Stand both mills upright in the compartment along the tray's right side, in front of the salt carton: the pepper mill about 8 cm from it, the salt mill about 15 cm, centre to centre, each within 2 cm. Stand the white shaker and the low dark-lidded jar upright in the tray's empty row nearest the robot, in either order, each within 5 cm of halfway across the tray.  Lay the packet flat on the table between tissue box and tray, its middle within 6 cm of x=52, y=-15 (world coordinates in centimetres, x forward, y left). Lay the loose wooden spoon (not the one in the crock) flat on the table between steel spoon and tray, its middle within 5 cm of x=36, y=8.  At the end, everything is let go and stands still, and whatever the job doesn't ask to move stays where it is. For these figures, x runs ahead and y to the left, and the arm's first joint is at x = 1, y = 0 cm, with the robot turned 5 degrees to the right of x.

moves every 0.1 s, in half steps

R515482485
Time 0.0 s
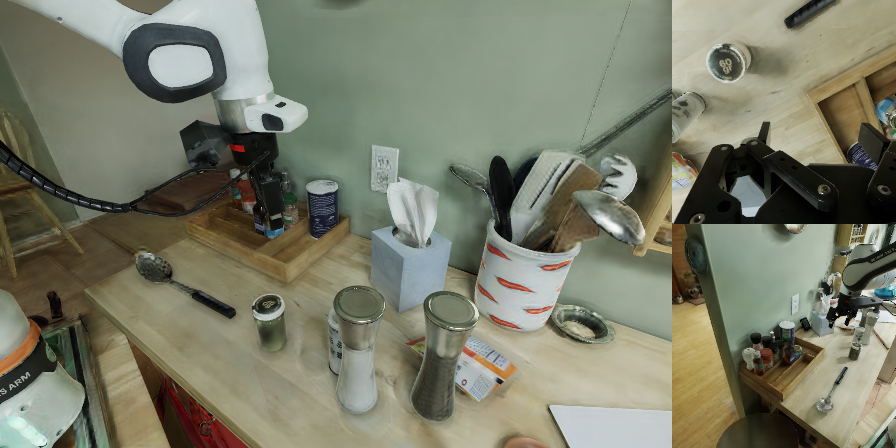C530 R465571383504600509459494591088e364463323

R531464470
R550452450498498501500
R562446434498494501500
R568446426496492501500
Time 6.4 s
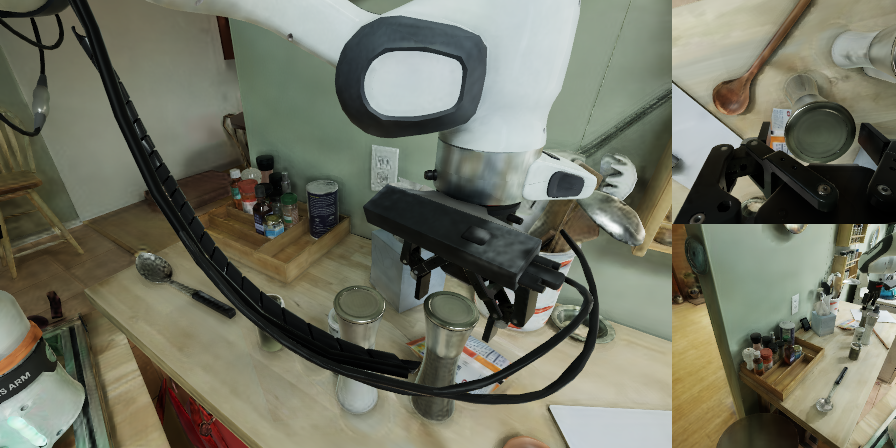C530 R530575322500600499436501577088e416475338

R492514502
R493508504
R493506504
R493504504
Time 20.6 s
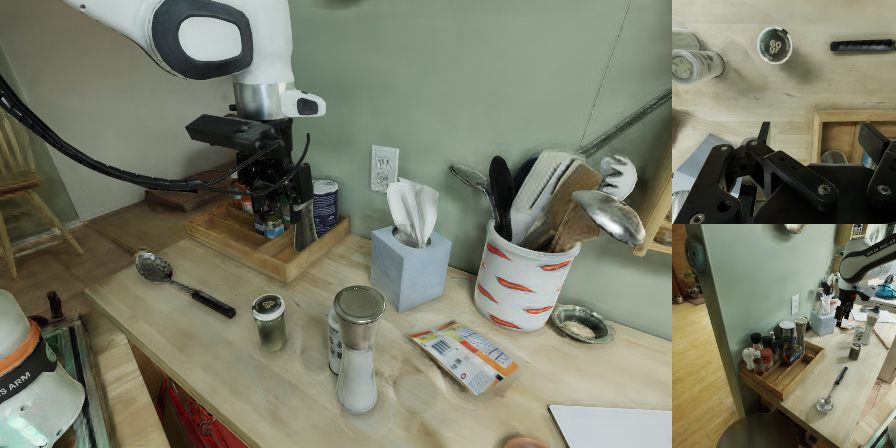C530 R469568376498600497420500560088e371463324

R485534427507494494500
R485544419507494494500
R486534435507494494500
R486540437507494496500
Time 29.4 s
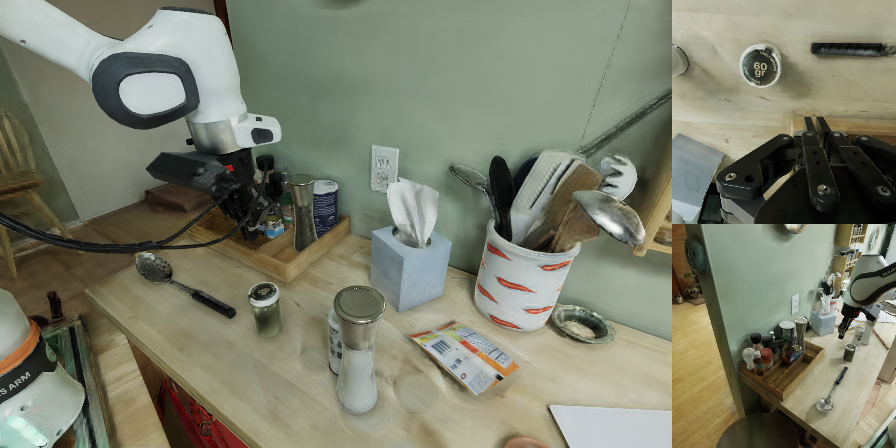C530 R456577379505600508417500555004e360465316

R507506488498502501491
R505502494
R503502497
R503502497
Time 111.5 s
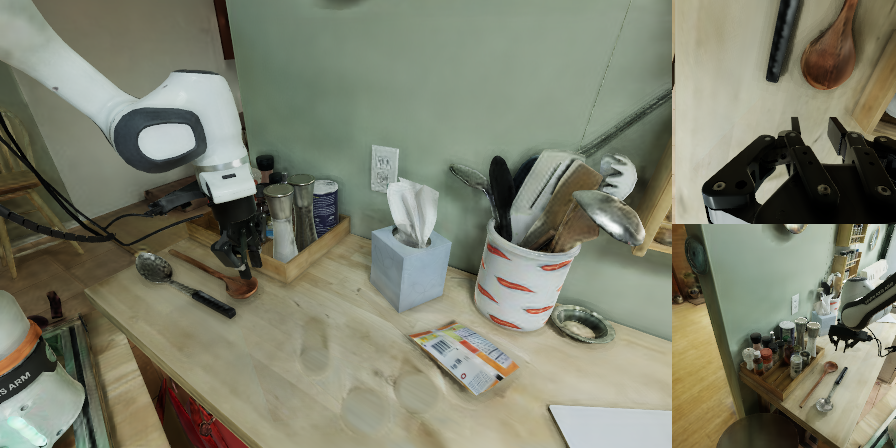C530 R455595377509599496534501594035e367463330

R597498462497478488500
R583504470497482490500
R587506469497482490500
R591504470497478490500
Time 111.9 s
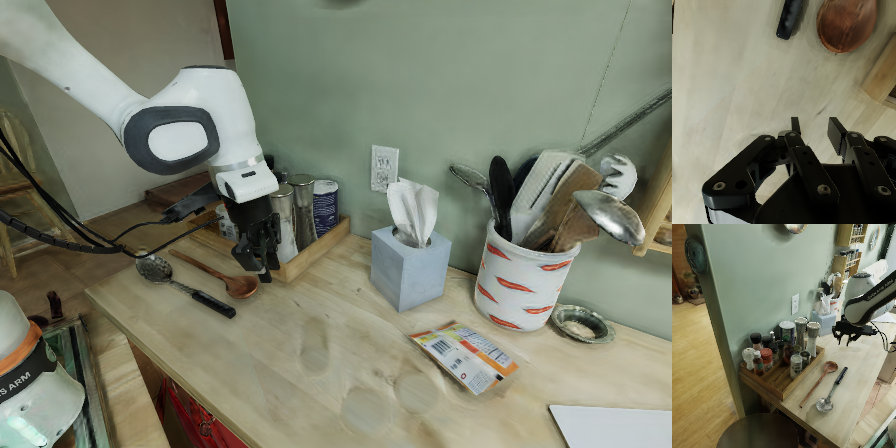C530 R466593371514599495525501597035e370463331

R602502464499476488500
R587504471499480490500
R591506470499480490500
R593506469497478490500
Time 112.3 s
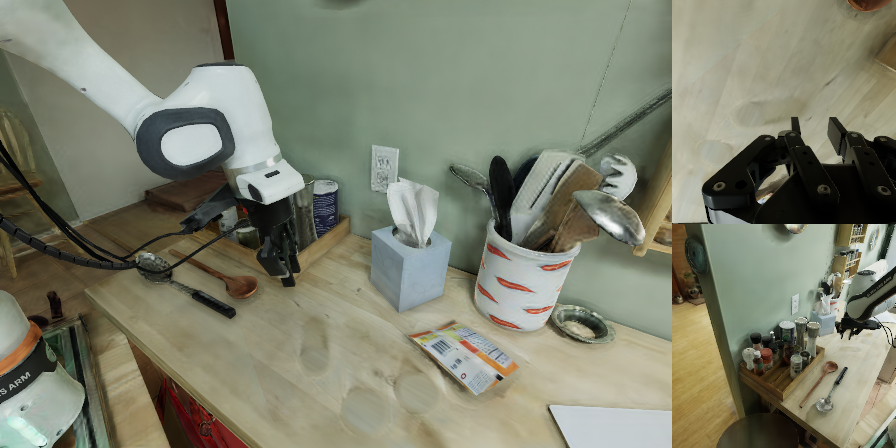C530 R475592367518598497516500599035e374462331

R603504466497476488500
R588506473497480490500
R592506471499480490500
R596506470499478490500
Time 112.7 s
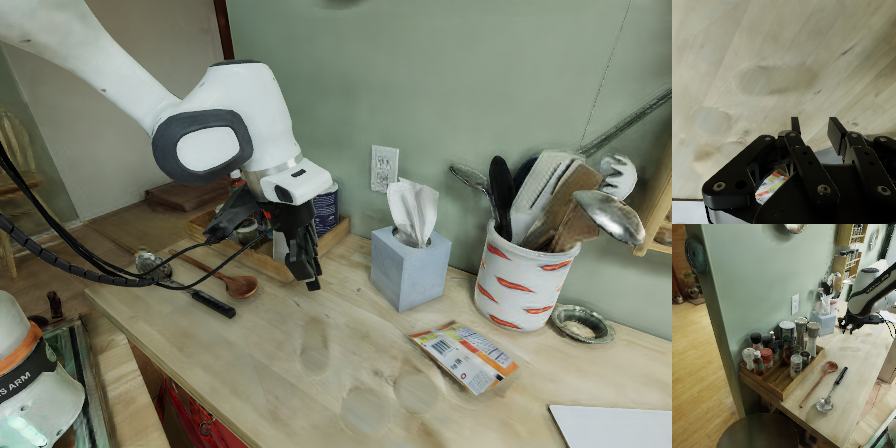C530 R487590361523597498504501600035e380463332

R605502466501476487500
R590506474501482489500
R592506473501482489500
R597506474501480489500
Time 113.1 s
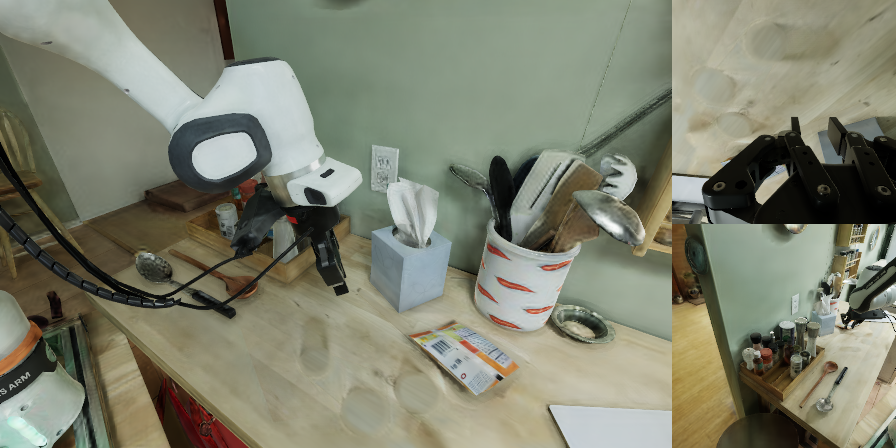C530 R499588357528596501493501600035e386463333

R606504470501478489500
R590506474501482489500
R595510475501482489500
R600510473501482489500
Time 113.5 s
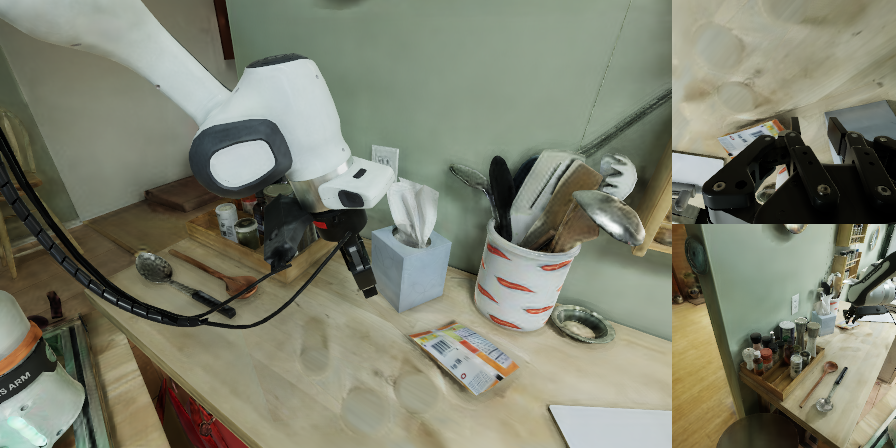C530 R508586353531595505484500599035e391464334

R610510470501480489500
R596512470499484490500
R600516471499486490500
R604520472501486489500
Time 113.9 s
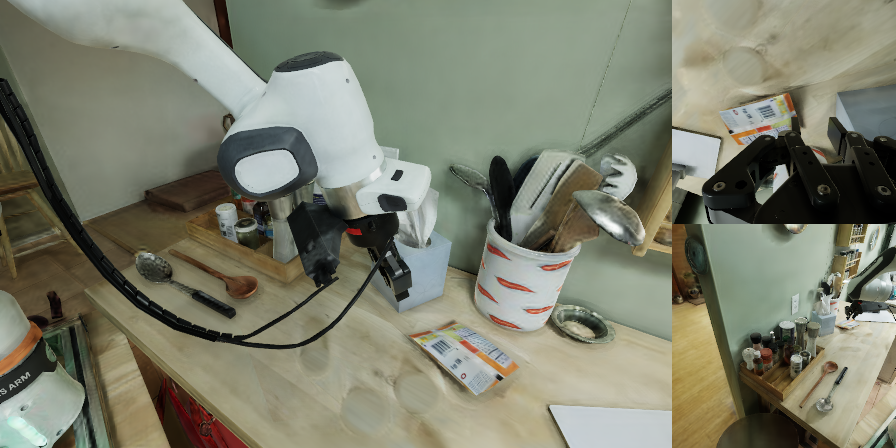C530 R521585349534594509474500596035e399467336

R613520472501484489500
R597522476500488492500
R600528477500488494500
R601534483502488493500
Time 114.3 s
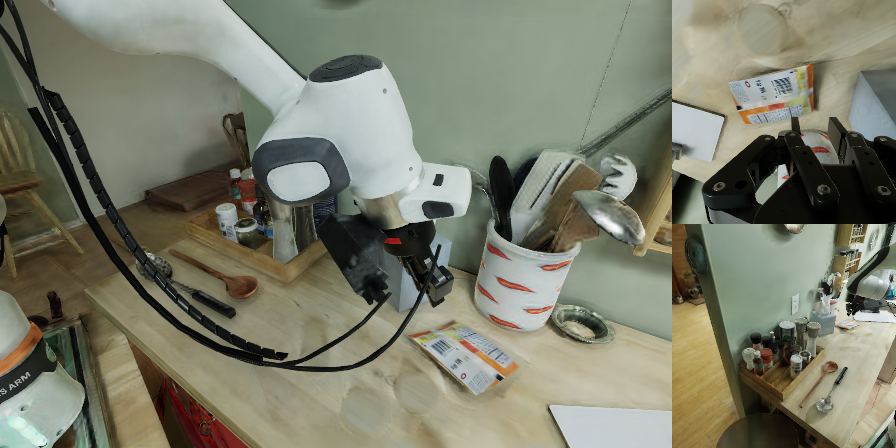C530 R533585346538592512467501594035e407470338

R611536482503486495500
R594536485503490495500
R594542485503492497500
R588546489503494497500
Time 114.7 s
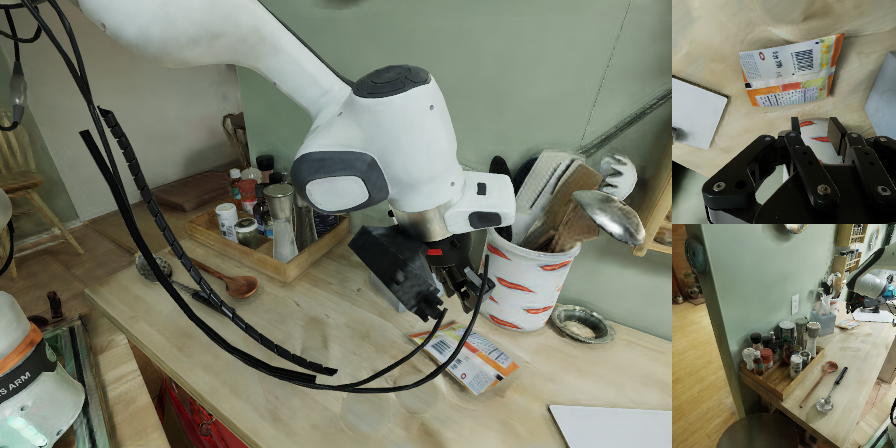C530 R544586344539591515461502592035e416475338

R585546490
R578544490
R568542491504498499500
R554544493
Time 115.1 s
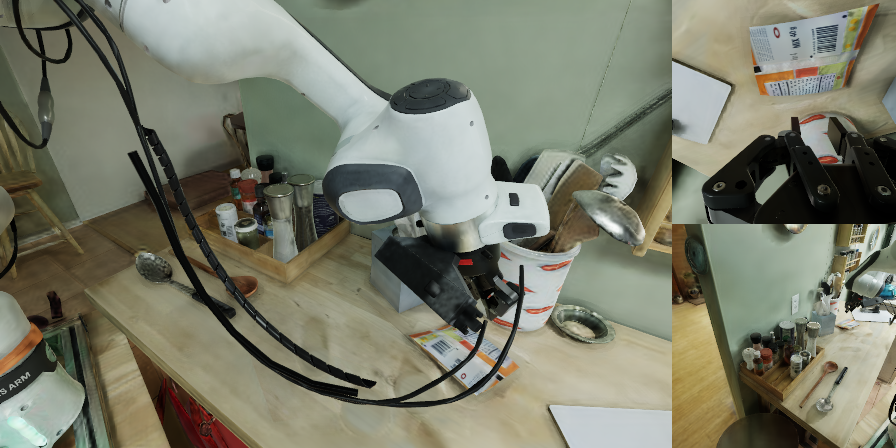C530 R552589343539591515458502591035e423480338

R544544494
R536544494
R532542495
R530540496
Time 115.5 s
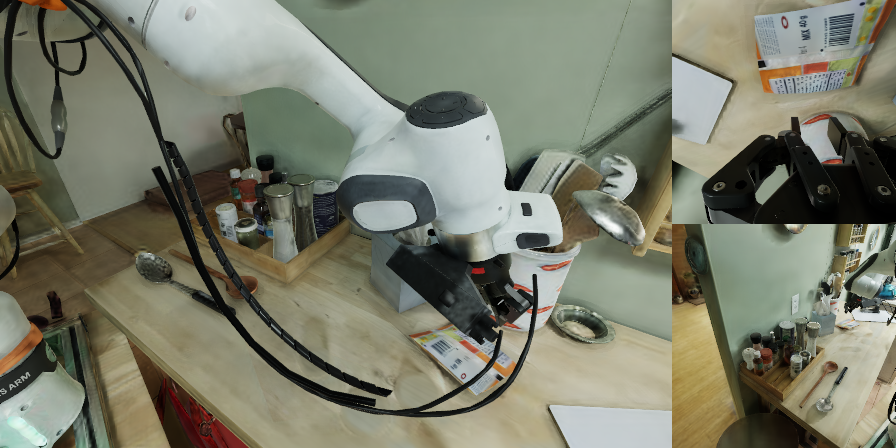C530 R556592342539591516458503591035e426483338

R528540496
R526538495
R521534494
R519530494
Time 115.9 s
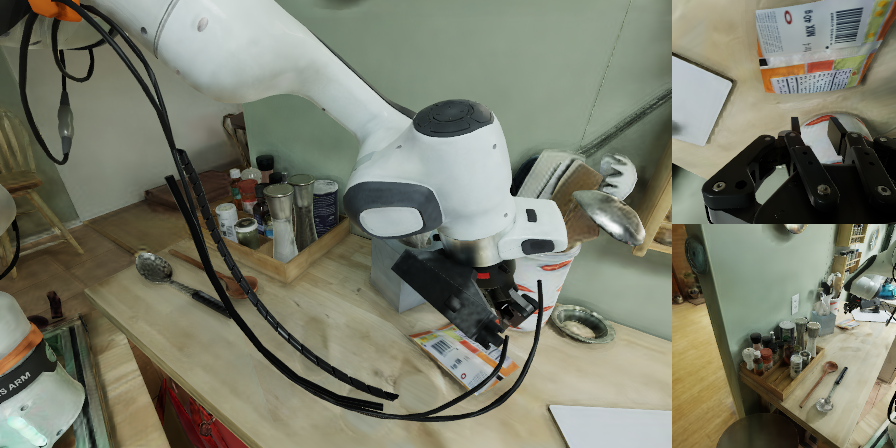C530 R557594342539591516458503591035e428484338

R517528495
R515526496504504499500
R513526496504504499500
R511526495504504499500
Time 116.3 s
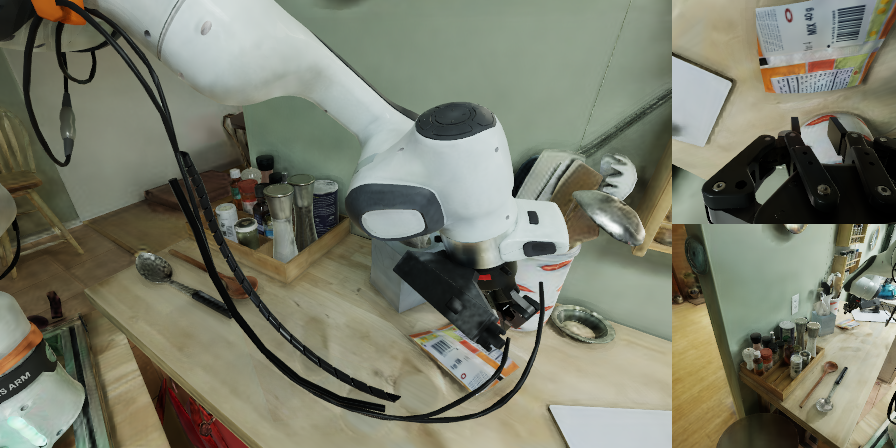C530 R558595342539591516458502591035e429485337

R511522495
R511516495
R510508497
R506500500
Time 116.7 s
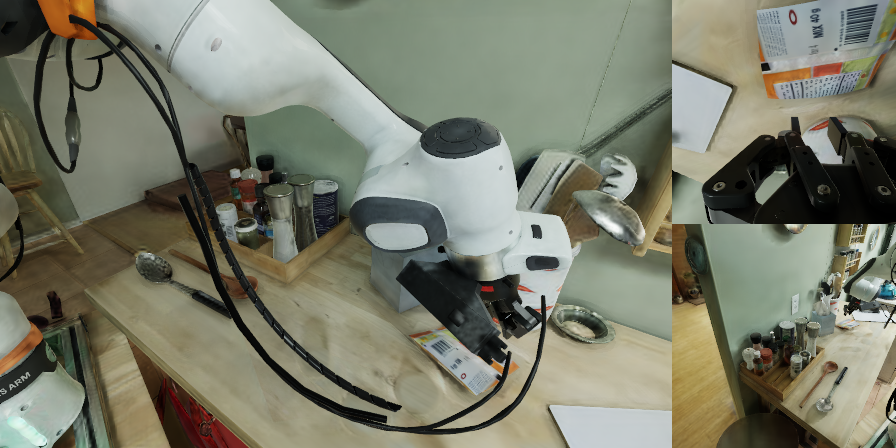C530 R559598342539590517459501591035e431487337

R502496501
R498494501
R498496499
R496498499
R496498499
R496498499
R496498499
R496498499
R496498499
R496498499
R496498499
R496498499
R496498499
R496498499
R496498499
R494500500
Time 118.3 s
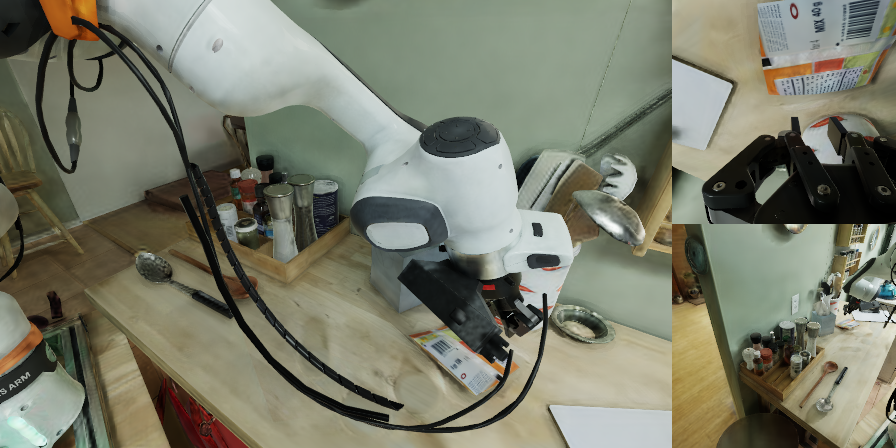C530 R560597342540590517459501591035e431487337

R496500499
R496500499
hold
hold
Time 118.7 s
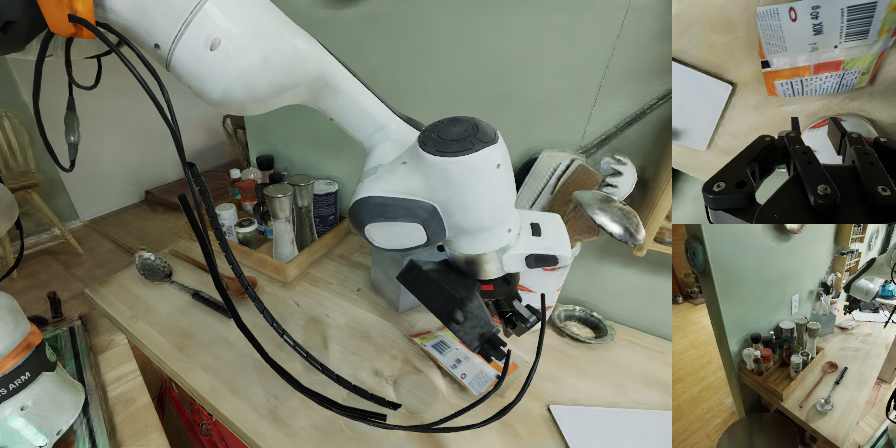C530 R559597342540590517459501591035e431487337

hold
hold
R522506510501500502520
R542512523501498502520
R549530525501498502518
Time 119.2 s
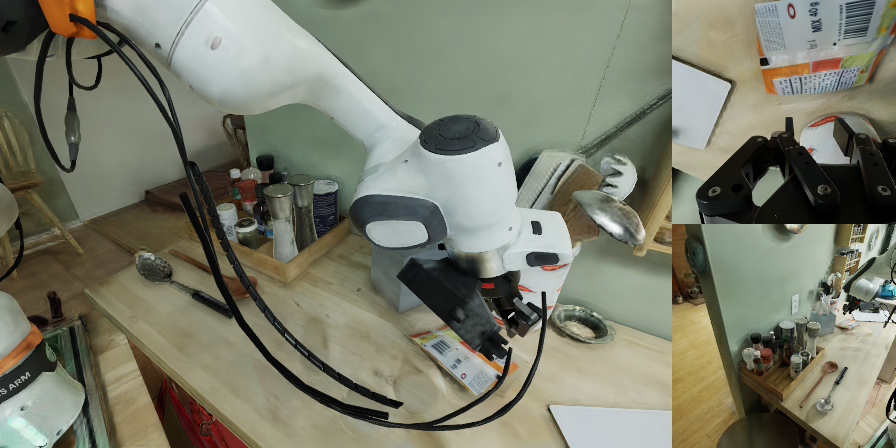C530 R560596343540590517459501591050e431487337

R553552526500498500509
R544570516
R536576510
R533570507
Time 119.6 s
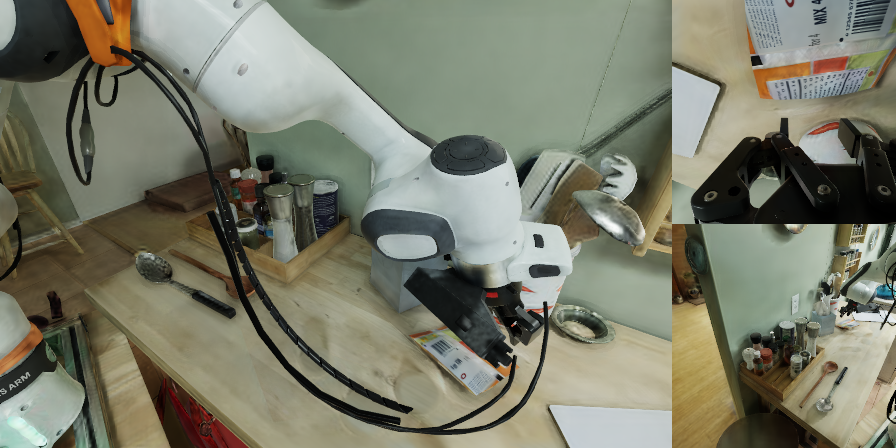C530 R562604344538591517458501591055e435492338

R531560506
R529552506
R527546507
R517536501
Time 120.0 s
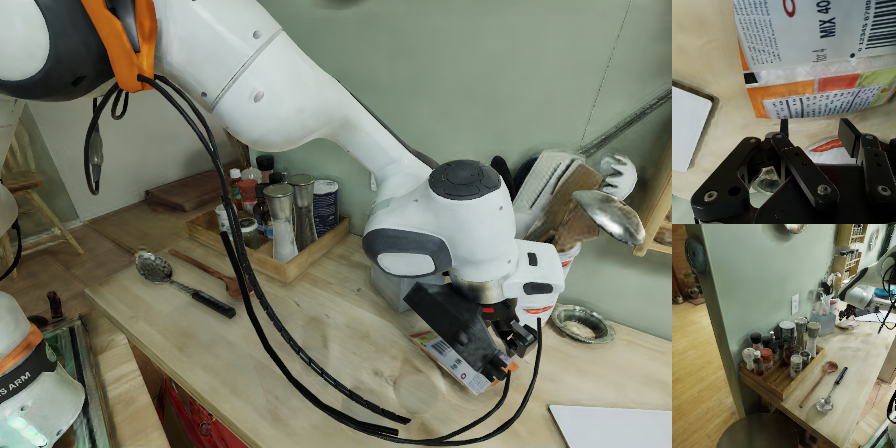C530 R563611345538591516458502591055e438495338

R507526496
R498518480503516497500
R491512467503532497500
R482510459502546499500
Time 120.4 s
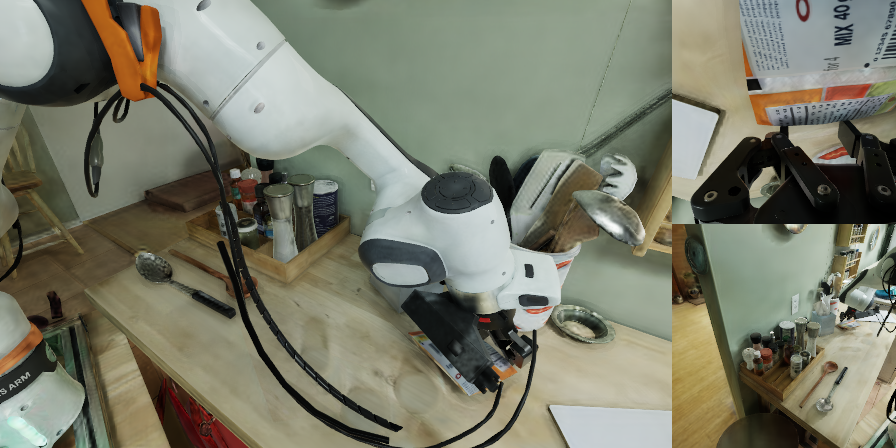C530 R562613341541590514465501593055e438496338

R473506458502554499500
R467502464502558499500
R461498467502560499500
R458498470502560499500
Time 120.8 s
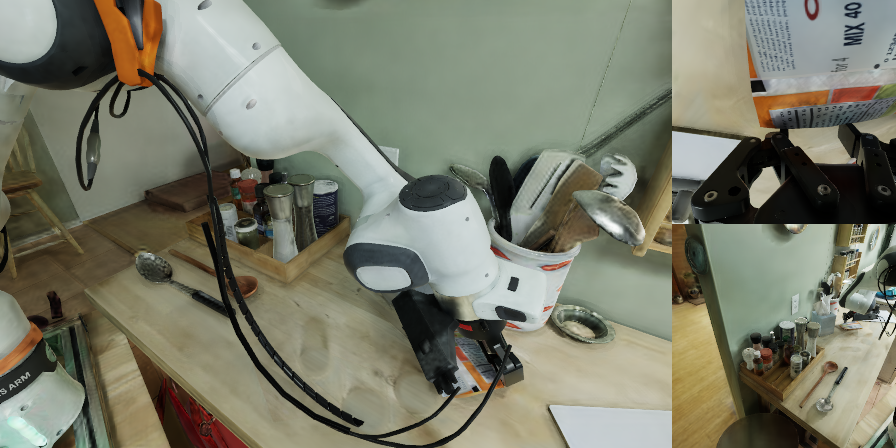C530 R558613334543590503491501600055e436494344

R454498472502560499500
R451498475502560499500
R445500476500560500500
R441500482501558502500
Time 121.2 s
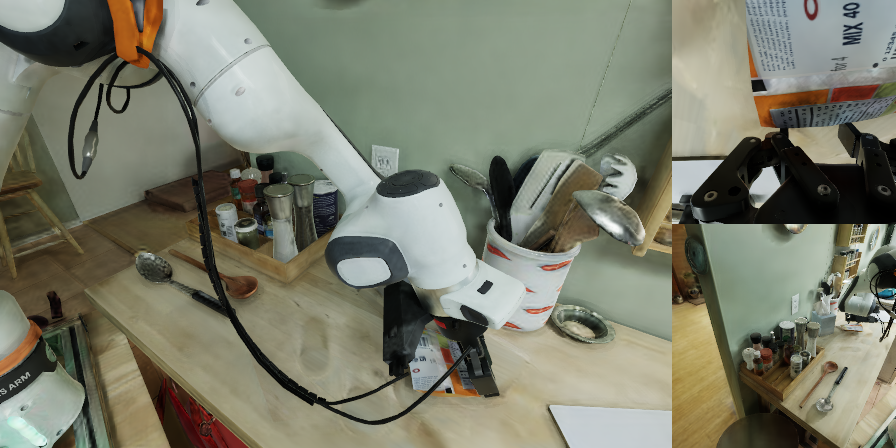C530 R551613329541591491520501598055e432493353

R436500487502558506500
R429502498505556509500
R424504503506556513500
R418504513509554518500
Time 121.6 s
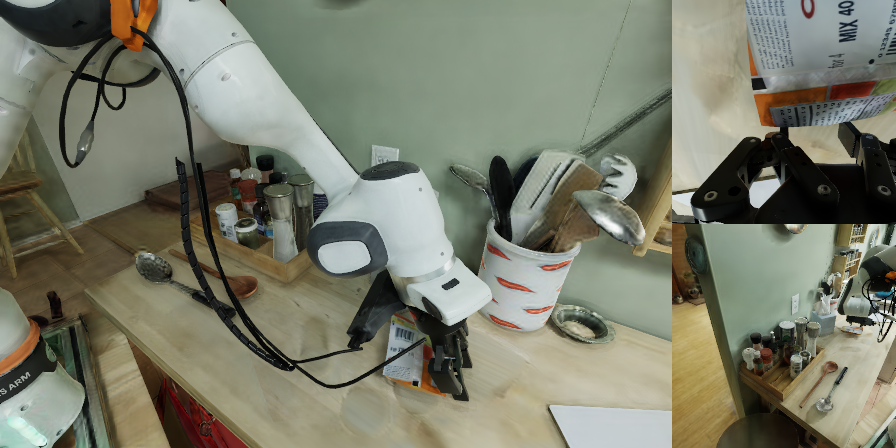C530 R541613328534592482546500589055e427491362

R414504521510552522500
R413504529515548525500
R411500536517548524500
R411498546520546525500
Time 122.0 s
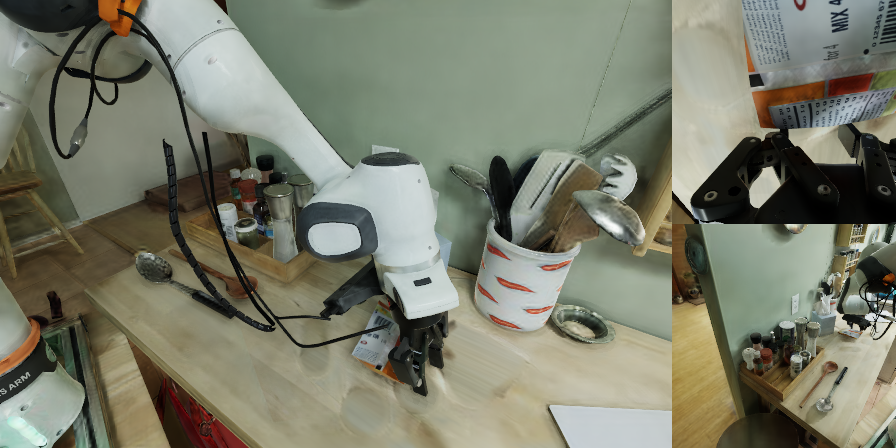C530 R530615331521596483564500577055e422490366

R411494553522544525500
R414494562523542522500
R418492569525540520500
R422492575521540517500
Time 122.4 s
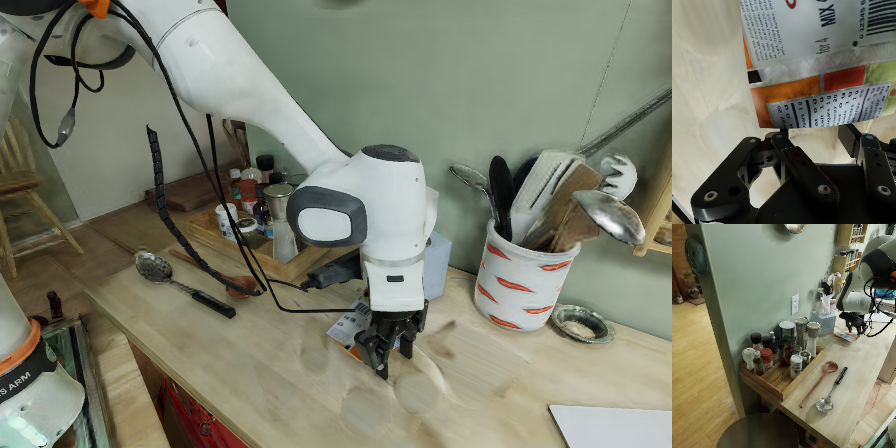C530 R516615339505600492580501560055e417485365

R425492578521540515500
R430490583515542510500
R433490584510542505500
R438490589507540502500
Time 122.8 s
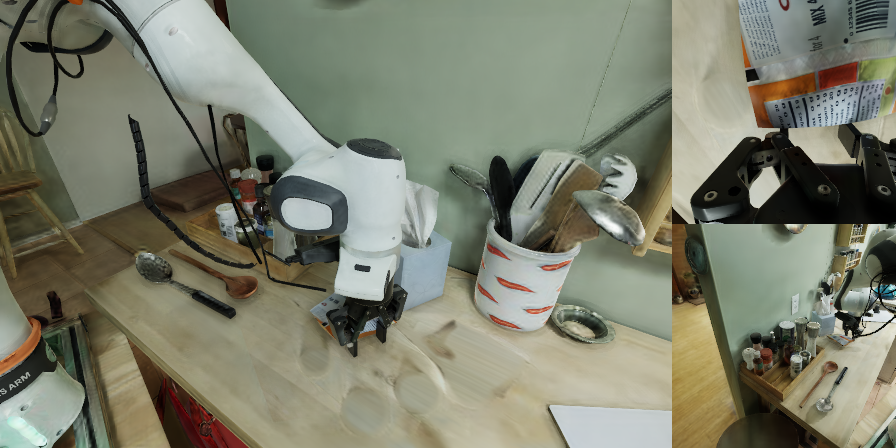C530 R506615349499600499590501545055e412481364

R441490592504540501500
R449490592502538499500
R457490587499538498500
R467490580499532496500
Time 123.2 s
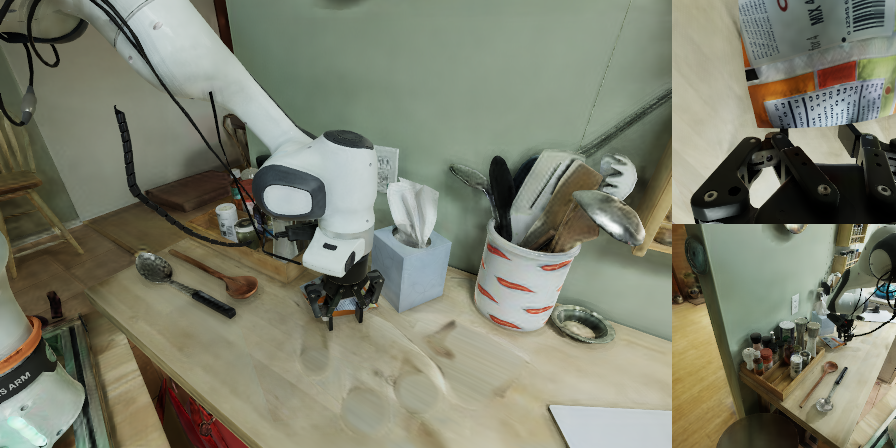C530 R497615363497600501596502529055e405478366

R475490572499528496500
R484490561499524496500
R492490552499520496500
R502482520499514496500
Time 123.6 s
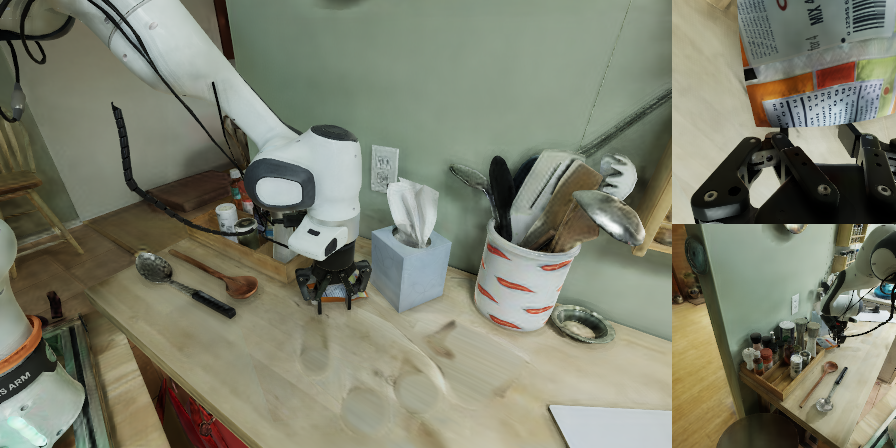C530 R493615372497600501598502519055e402477367

R510476493499510496500
R503448482499508496500
R495420483499506496500
R469392492
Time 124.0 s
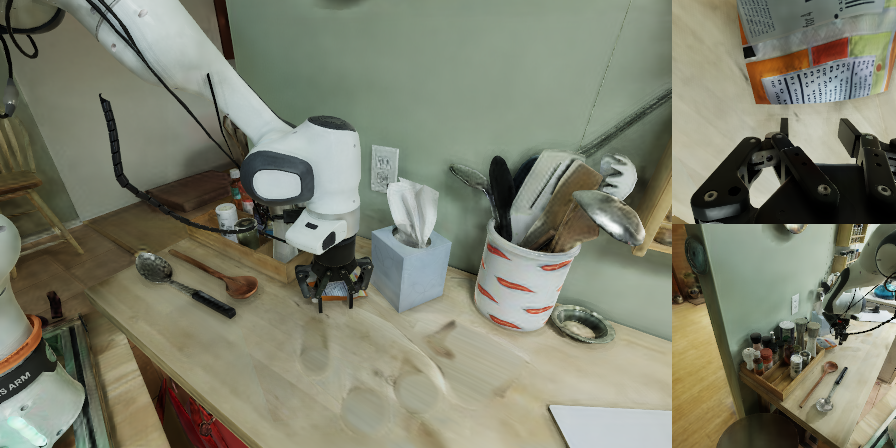C530 R494610368500600498599501517055e399475363

R449380504
R445404512507504502500
R436410516514504504500
R452432514516504504500
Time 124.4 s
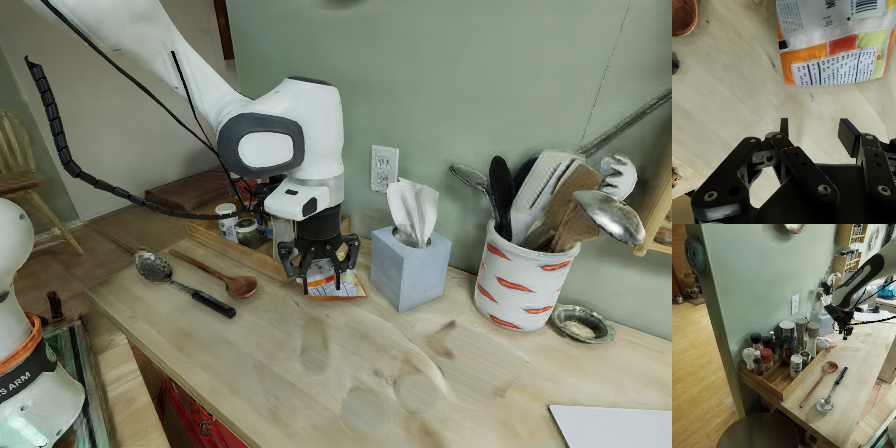C530 R487598366499600494598502517055e393466340

R455408509515504502500
R470390504512506499500
R485376498509506495500
R512376497507506494500
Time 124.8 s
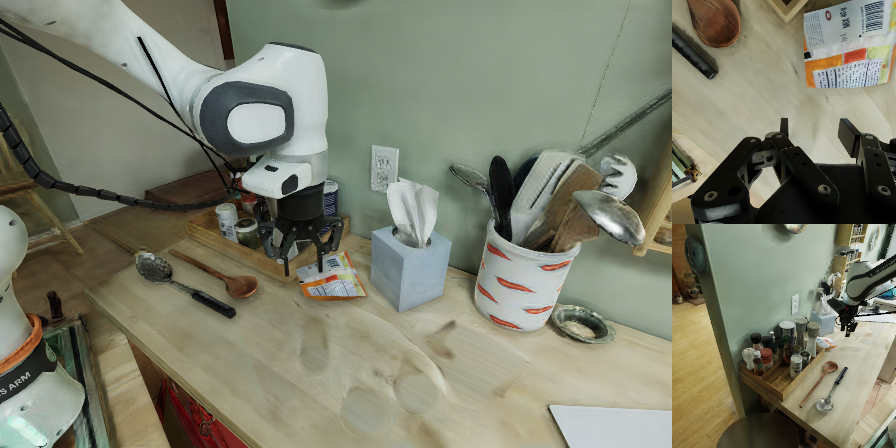C530 R480588367497600499598503518055e391465317

R531386491503508495500
R552408487498508494500
R568428483494508493500
R574456481492506494500
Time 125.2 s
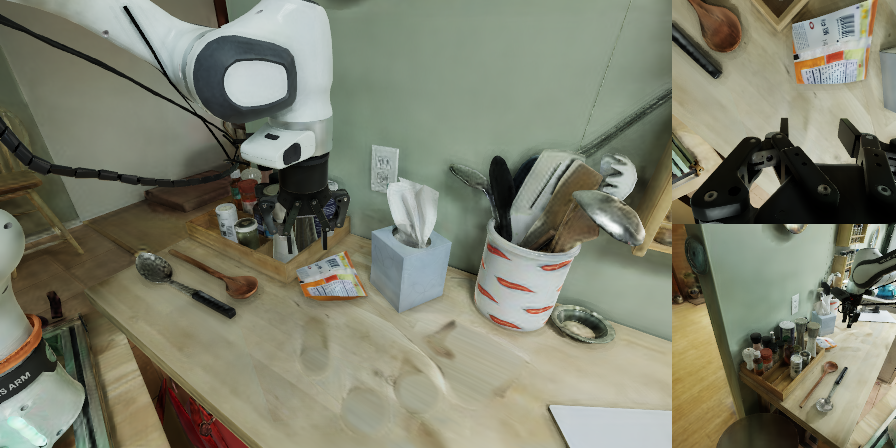C530 R484576367498600504599502517055e388467309

R574478481491504496500
R570490484491504496500
R561492489489504497500
R556496492490502495500
